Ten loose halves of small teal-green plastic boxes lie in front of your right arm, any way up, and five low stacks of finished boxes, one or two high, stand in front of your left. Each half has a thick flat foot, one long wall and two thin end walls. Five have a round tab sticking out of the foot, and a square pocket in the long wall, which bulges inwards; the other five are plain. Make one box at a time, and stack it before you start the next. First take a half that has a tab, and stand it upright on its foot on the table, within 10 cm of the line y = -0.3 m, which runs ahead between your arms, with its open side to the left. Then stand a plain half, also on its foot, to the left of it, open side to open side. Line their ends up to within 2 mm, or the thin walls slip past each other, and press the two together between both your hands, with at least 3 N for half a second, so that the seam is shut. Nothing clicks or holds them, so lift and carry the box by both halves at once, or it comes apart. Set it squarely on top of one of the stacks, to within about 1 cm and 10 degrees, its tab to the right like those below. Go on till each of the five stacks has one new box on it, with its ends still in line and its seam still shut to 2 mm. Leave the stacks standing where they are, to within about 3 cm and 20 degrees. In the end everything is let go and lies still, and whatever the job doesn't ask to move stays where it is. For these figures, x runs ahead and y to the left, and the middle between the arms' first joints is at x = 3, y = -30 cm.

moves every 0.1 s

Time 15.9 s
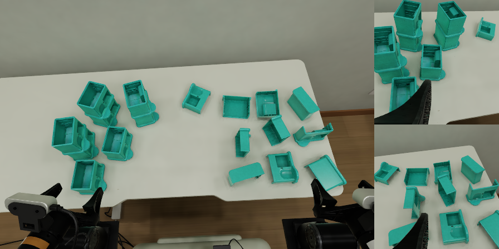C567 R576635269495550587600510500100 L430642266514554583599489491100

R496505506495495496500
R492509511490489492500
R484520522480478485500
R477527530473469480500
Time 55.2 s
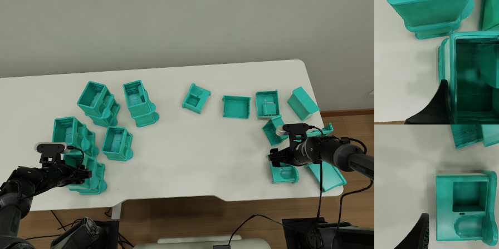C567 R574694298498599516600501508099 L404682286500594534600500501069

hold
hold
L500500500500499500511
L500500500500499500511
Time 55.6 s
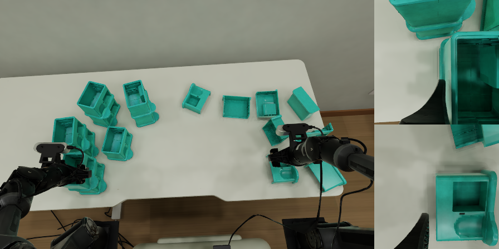C567 R574694298498599516600501508099 L404682287499594535600500502076

L500500500500499500507
hold
hold
hold
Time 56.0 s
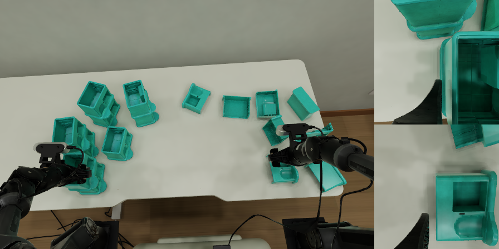C567 R574694298498599516600501508099 L404682287499594535600500503079

L500499499499500500509
L500499500499500500509
L500486500
L501473501
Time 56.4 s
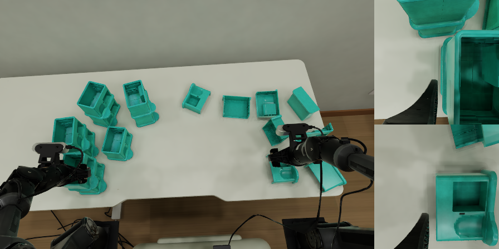C567 R574694298498599516600501508099 L403680286498594534600500504088

L501464501
L501462500
L501473500
L501485500
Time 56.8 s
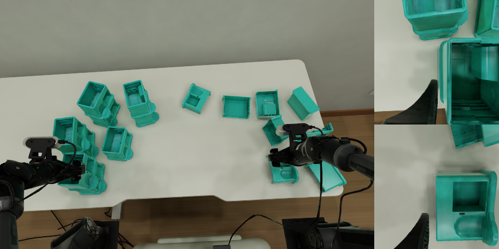C567 R574694298498599516600501508099 L404671286499594533600500503088

L500493500
L499495501
L499494501
L499495501
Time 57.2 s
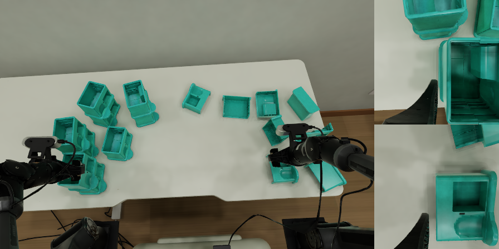C567 R574694298498599516600501508099 L404671286499594533600500503088

L499496501
L500497501
L500498501
hold
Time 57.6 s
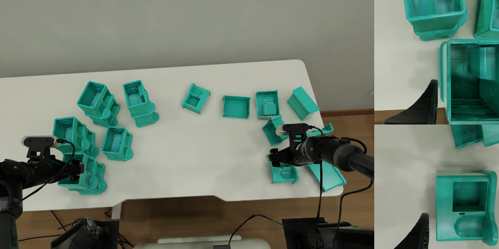C567 R574694298498599516600501508099 L404670286499594534600500503088

hold
hold
R500510502
R499520505501500500500
R499532509
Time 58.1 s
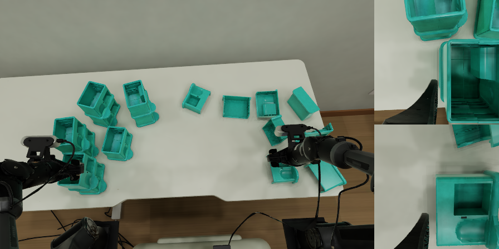C567 R574698299498599515600501508099 L403670286499594534600500503088

R499539511503501501500
R499537508
R499531505
R500520502
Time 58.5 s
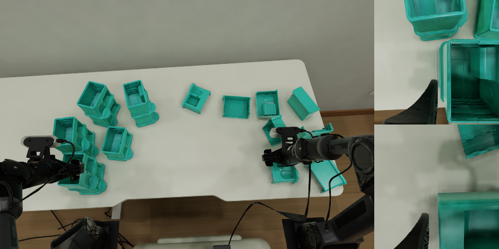C567 R574709302497599516600502505099 L403670286499594534600500503088

R501512501
R501506500502498499494
R500504500501498499494
R500502500501498499460
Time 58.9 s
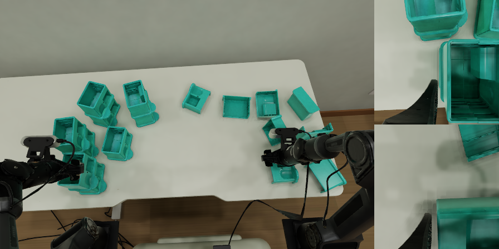C567 R574712303498599516600502505087 L403670286499594534600500503088

R500502498501498500460
R500501499501499500460
R500501499501499500460
R500501499501499500460
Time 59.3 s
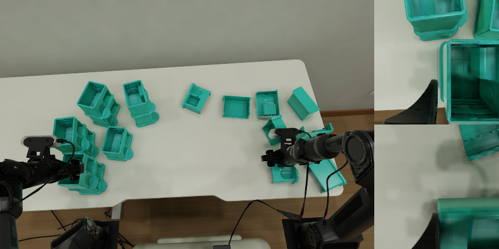C567 R574712303498599517600501505080 L404670286499594534600500503088

hold
hold
hold
hold
